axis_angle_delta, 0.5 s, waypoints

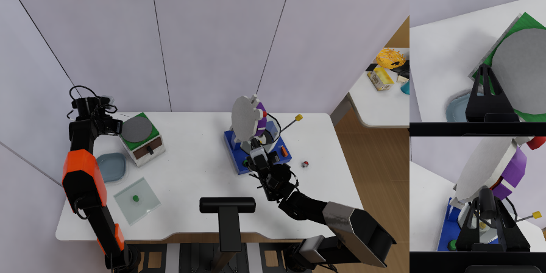R 328 -146 242, 98 17 -10, 20 -89 42, 20. L 457 371 183, 65 -16 -75, -24 -97 0, 0. Camera -81 49 943, 53 -2 -85, -1 -100 2

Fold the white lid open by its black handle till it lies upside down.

right position: -1.5 5.3 -1.0; rotation: -0.88 -0.40 0.27 21.1; gripper: 0.0
left position: 0.0 0.0 -0.1; rotation: 0.32 -0.90 0.31 0.2
